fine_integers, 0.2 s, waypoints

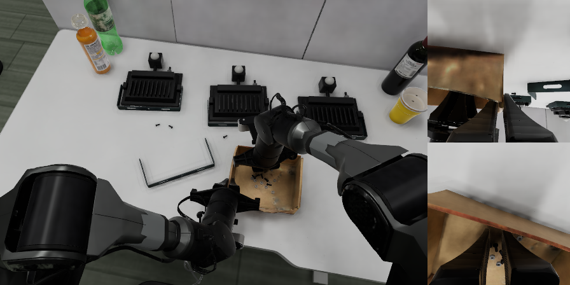R 311 -89 16, 1 -1 -100, 34 -94 1, 13. L 240 -20 50, 73 -4 -68, -2 100 -8, 6. Camera 13 -28 705, 45 9 -89, 19 -98 0
31146,-8916,1637,30879,5429,90,1328,24034,-1959,5048,-593,23196,-857,612

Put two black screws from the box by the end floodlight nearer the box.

30174,-9045,1721,30875,5473,31,1288,24027,-1951,5065,-592,23194,-856,328
